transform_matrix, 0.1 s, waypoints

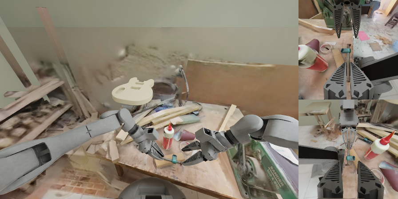R 212 -163 170, 13 59 -80, 97 -23 -1, 67. L 237 -45 120, -15 -62 -77, -97 23 0, 13. Base. Camera -111 25 740, 84 0 -55, 0 -100 0
right matrix: 0.192 0.973 0.127 0.212 0.776 -0.230 0.588 -0.163 0.601 -0.014 -0.799 0.170; gripper: 0.067
left matrix: -0.178 -0.972 -0.151 0.237 -0.749 0.233 -0.620 -0.045 0.638 0.003 -0.770 0.120; gripper: 0.013
base: 0.000 0.000 0.000

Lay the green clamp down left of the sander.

right matrix: 0.197 0.971 0.133 0.219 0.761 -0.237 0.604 -0.147 0.618 -0.018 -0.786 0.144; gripper: 0.068
left matrix: -0.169 -0.976 -0.140 0.238 -0.754 0.219 -0.620 -0.045 0.635 0.001 -0.772 0.119; gripper: 0.000
